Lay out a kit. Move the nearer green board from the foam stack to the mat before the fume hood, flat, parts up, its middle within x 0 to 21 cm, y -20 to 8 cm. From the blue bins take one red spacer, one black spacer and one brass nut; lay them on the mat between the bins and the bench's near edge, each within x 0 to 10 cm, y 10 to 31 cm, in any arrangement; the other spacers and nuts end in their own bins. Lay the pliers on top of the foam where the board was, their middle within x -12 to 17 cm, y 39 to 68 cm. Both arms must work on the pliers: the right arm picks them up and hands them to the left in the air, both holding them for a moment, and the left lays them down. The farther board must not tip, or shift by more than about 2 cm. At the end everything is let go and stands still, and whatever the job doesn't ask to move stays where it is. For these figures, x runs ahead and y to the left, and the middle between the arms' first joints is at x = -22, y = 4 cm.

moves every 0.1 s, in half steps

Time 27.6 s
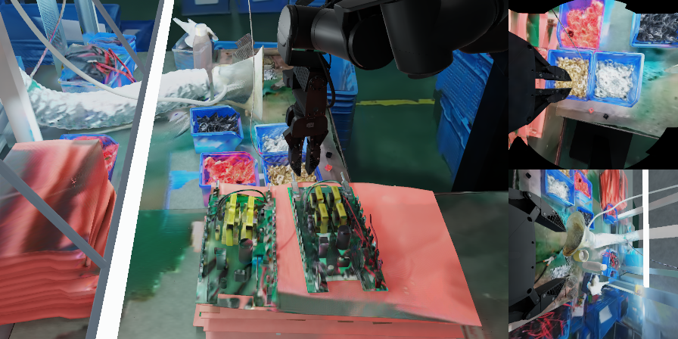C540 R527647577419558494493500600108e650632599 L528687463500600500598500521019e558579409

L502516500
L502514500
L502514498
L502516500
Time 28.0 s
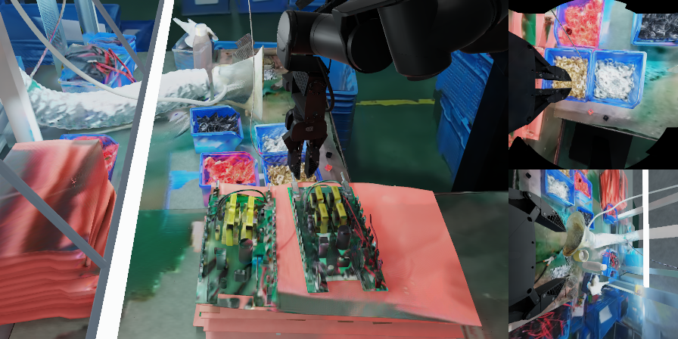C540 R527647577419558494493500600108e650632599 L528690463500600500598500521019e557580409

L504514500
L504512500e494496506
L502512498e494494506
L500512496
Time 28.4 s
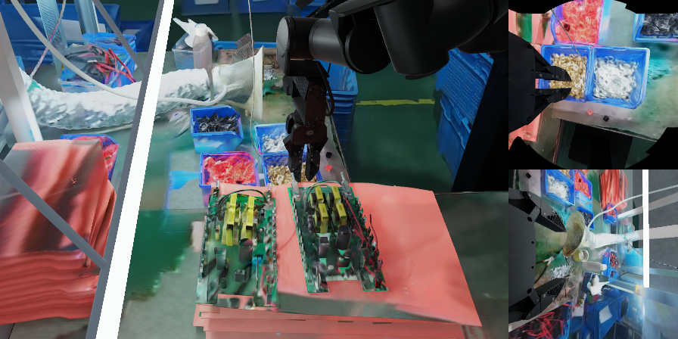C540 R527647577419558494493500600108e650632599 L529692463501600500598499521019e557580410

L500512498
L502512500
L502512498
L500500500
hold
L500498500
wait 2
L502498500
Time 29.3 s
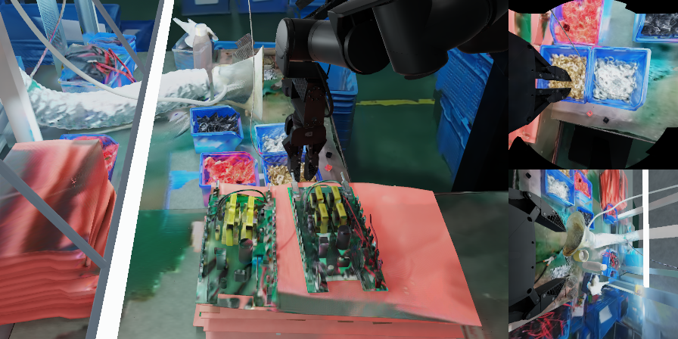C540 R527647577419558494493500600108e650632599 L528693463500600500598500521018e556580411

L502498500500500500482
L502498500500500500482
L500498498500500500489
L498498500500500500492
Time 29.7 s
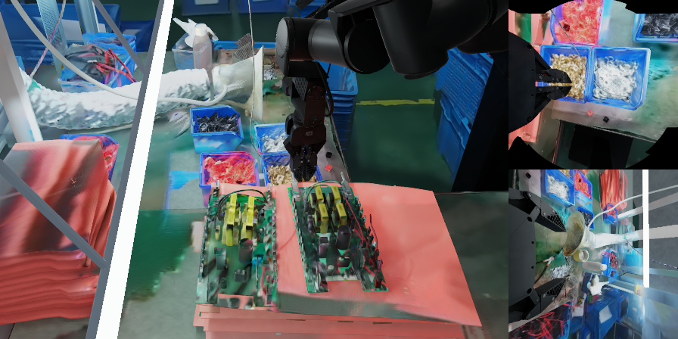C540 R527647577419558494493500600108e650632599 L528692463500600500598500521009e557580410

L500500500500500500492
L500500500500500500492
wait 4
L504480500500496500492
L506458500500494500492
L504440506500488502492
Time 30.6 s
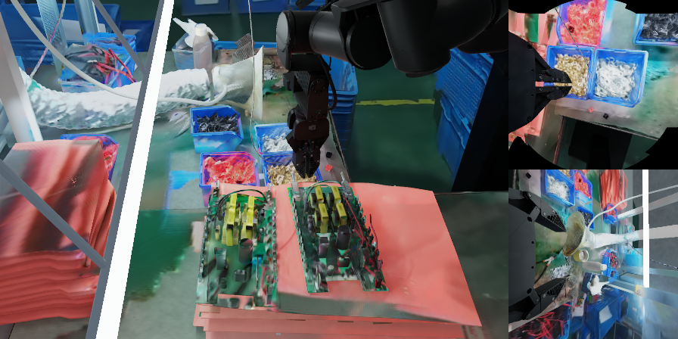C540 R527647577419558494493500600108e650632599 L530687463501600500597499525009e557579409

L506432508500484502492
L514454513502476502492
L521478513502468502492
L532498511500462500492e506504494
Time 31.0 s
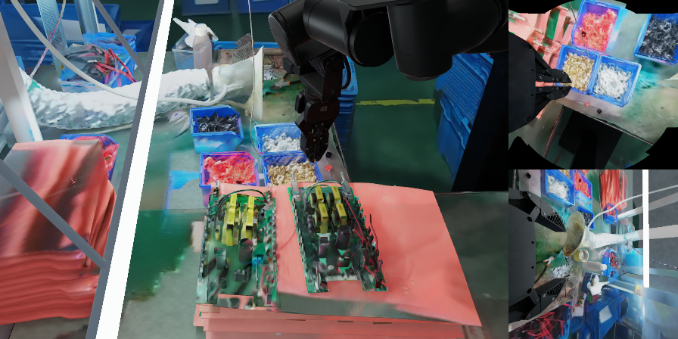C540 R527647577419558494493500600108e650632599 L535679466500600500590500543009e559579407

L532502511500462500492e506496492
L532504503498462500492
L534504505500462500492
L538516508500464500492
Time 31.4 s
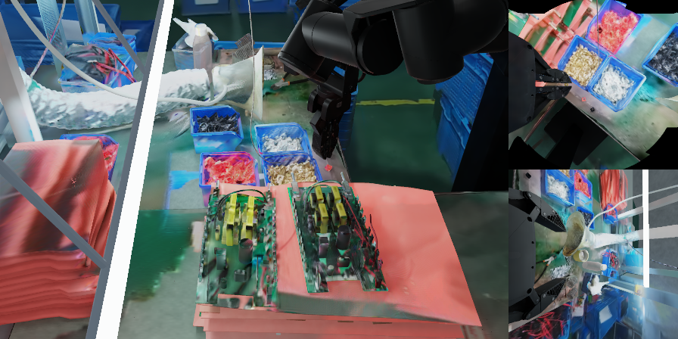C540 R527647577419558494493500600108e650632599 L541679468499600500574501567009e561580405

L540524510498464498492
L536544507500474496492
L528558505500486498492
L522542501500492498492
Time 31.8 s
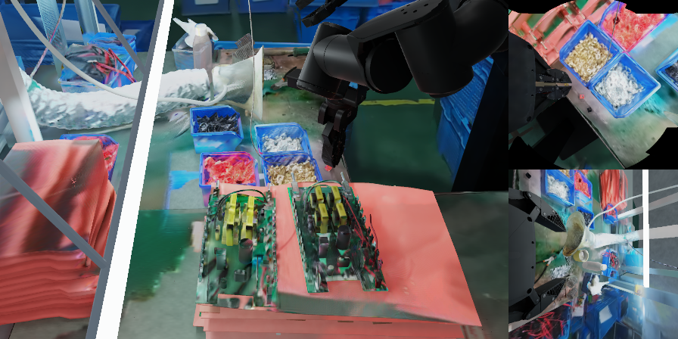C540 R527647577419558494493500600108e650632599 L546688470499600500562500578009e564584404

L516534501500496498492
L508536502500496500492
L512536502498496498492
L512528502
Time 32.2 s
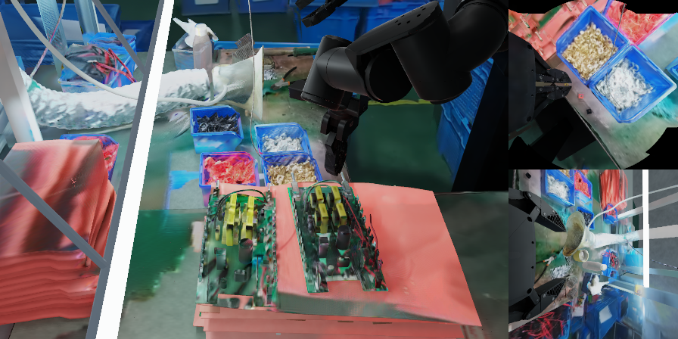C540 R527647577419558494493500600108e650632599 L547694470500600500560500580009e564588405

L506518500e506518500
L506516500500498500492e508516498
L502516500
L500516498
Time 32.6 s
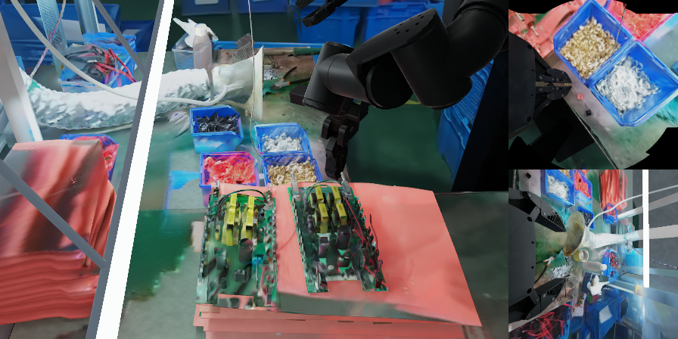C540 R527647577419558494493500600108e650632599 L548697470499600500559501581009e564590405

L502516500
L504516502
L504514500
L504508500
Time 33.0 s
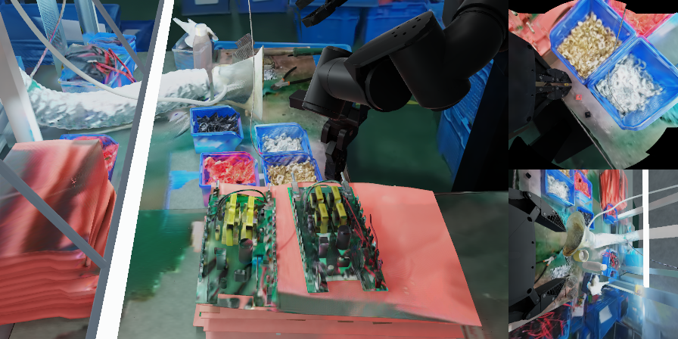C540 R527647577419558494493500600108e650632599 L548700470499600499559501581009e564591406

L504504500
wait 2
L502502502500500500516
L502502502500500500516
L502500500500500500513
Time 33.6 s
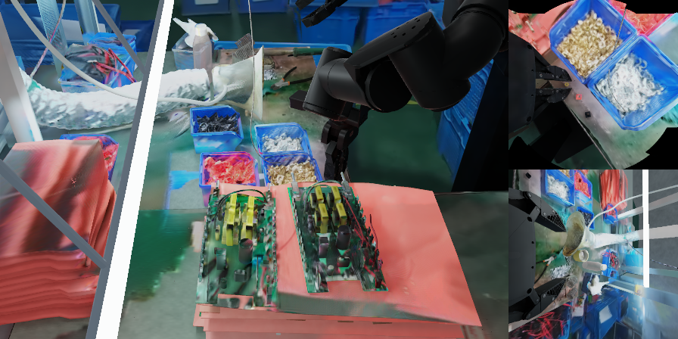C540 R527647577419558494493500600108e650632599 L548700471500600500559501581020e564591406

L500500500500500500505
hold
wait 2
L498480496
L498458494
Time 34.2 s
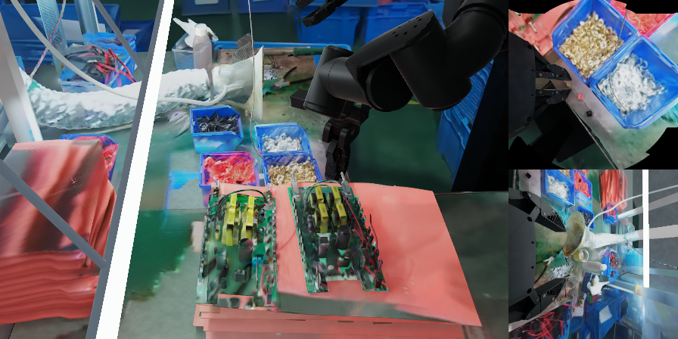C540 R527647577419558494493500600108e650632600 L549698470500600499559500581023e565590405

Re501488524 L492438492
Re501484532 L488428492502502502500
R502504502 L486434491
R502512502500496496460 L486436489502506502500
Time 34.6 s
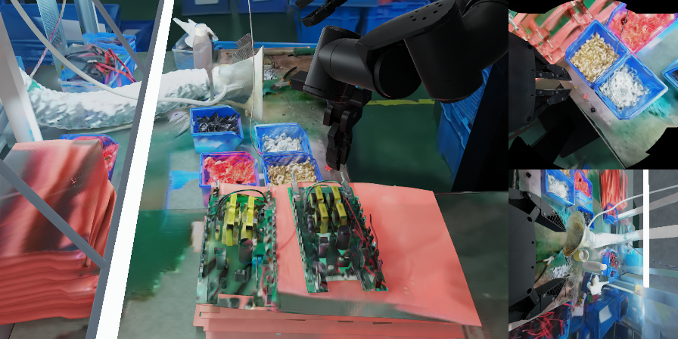C540 R528648577419559494492500600106e650630603 L548685468501600500560500580023e567584401

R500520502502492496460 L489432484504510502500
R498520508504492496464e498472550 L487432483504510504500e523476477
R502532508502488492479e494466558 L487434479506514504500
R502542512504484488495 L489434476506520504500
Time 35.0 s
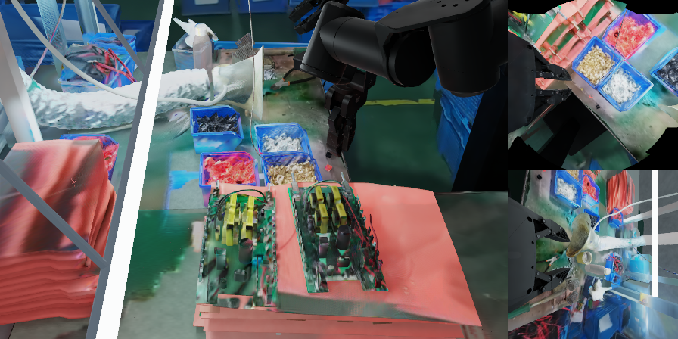C540 R528653577423563488484499599068e649625610 L547672463500600503568498573023e571579397

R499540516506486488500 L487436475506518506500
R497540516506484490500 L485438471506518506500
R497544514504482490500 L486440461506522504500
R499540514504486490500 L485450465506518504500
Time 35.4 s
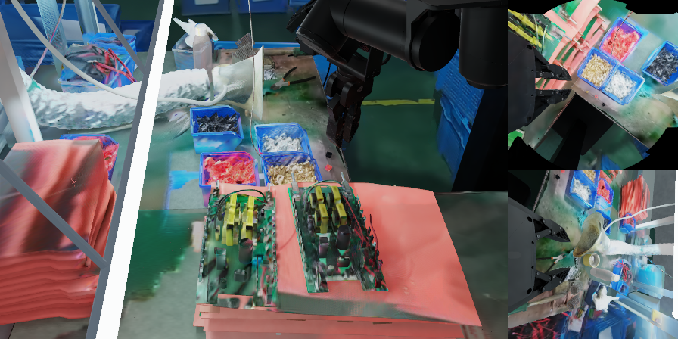C540 R528662580430569481472498596068e646620619 L546660456499600507578496562023e577573392

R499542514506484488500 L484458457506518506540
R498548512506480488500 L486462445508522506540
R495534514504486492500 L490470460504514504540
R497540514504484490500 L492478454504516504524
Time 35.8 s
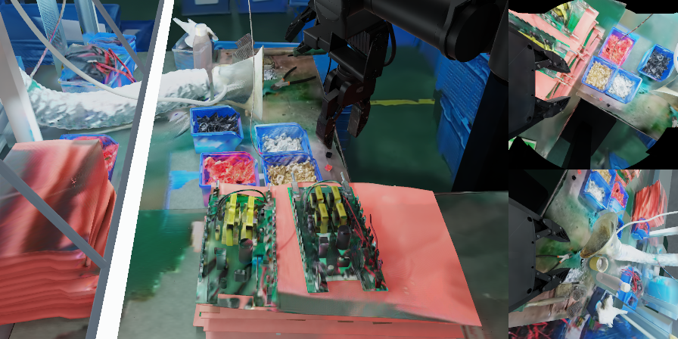C540 R528671581439575475459498591068e641614626 L543654447497599511585497552066e587571388

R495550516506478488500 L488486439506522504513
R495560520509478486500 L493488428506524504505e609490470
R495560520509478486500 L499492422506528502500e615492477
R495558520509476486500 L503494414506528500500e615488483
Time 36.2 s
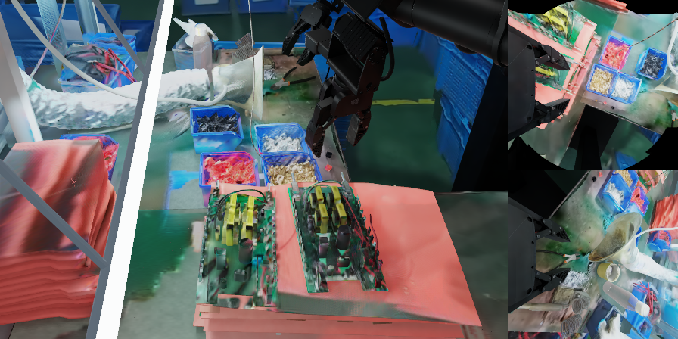C540 R528683584452582469444499583068e632609633 L539652437495598517592498540075e602569384

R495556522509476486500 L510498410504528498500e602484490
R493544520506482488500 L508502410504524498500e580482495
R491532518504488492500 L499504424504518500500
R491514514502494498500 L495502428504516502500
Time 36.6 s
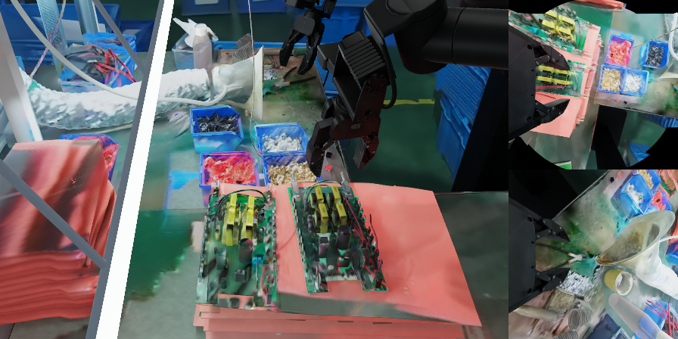C540 R528692586463587466433501575068e624607635 L538652421497598521598498522075e617566383

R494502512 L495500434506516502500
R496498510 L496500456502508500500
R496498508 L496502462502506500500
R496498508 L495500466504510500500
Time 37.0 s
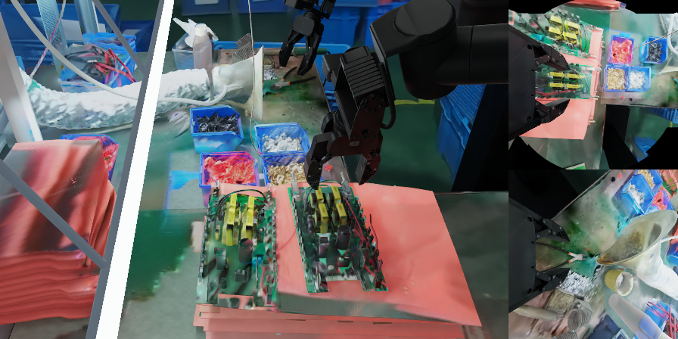C540 R528693586464587466433501574068e624606635 L537652411498597524599499513075e620566383

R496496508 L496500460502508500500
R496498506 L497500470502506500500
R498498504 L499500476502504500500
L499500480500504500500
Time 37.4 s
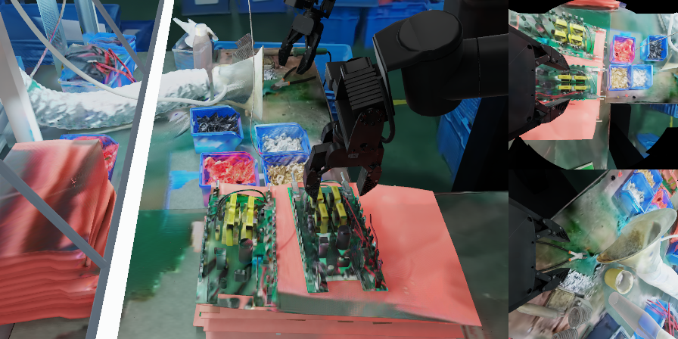C540 R527692587463587466433501575068e623606635 L536652406499597525600499508075e620566383

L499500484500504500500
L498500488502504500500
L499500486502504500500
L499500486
